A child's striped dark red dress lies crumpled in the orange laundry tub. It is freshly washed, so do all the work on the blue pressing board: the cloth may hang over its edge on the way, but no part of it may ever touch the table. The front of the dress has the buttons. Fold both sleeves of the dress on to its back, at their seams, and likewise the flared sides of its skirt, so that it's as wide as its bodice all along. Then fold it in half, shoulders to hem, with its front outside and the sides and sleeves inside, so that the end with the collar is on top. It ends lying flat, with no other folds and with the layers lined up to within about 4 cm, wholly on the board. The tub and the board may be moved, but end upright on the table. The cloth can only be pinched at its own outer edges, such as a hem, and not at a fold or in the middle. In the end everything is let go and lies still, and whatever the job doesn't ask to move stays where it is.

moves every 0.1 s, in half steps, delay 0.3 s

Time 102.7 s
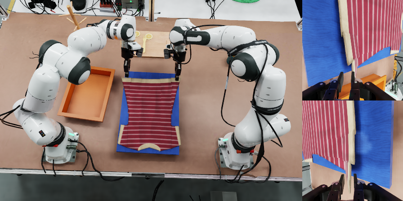C567 R547793410496576436504564576031e611681371 L467792414494576435494435424030e415686369

R502498496
hold
hold
hold
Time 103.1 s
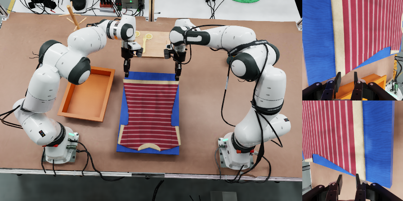C567 R547793409497576436504564576032e611681371 L466792414494576435495435424030e415686368

hold
R500468513501498503506 L502468514501502498507
R500436527503496504506 L502434532502504496507
R500438500509484513505 L502438528507512490506
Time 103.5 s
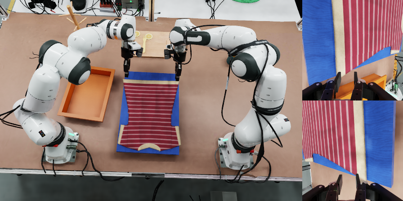C567 R547793409497577436504564576032e611680370 L466792415494576435495435424030e414685368

R498452472514474521500 L496450516511520483500
R499478436519466525500 L491474500514530480500
R499498410522462527500 L483496489517534480500
R503508398524460528500 L479506480519538480500
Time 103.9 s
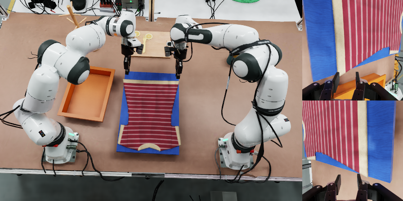C567 R547786410497578438497562578038e612677367 L468786418496578438491438422037e413683367

R506506395524458528500 L477508475519540480500
R509502399522458527500 L477506475521540481500
R505500402521460529500 L477502475522540480500
R503498405521460529500 L477502475521542481500
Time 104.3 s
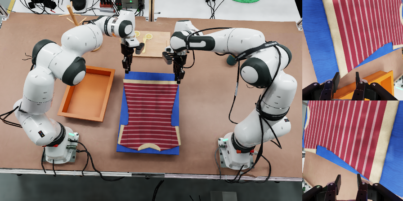C567 R547787395500585447469550581038e614666354 L468786417497584446471448420037e411677362

R502498409522460527500 L477500475521542481500
R502498409523458525500 L479500476522544484500
R499496410523458525500 L480500477522544484500
R495494408524456523500 L482500478523544485500
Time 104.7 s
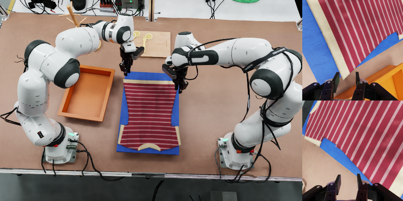C567 R548788381500590455446537575038e616659339 L467787414498589455452460422037e407671356

R493494409525456522500 L482500478522544487500
R493492409525454522500 L482500478522544487500
R490490410525454522500 L484498478522544489500
R492490410524454519500 L484498478523546489500
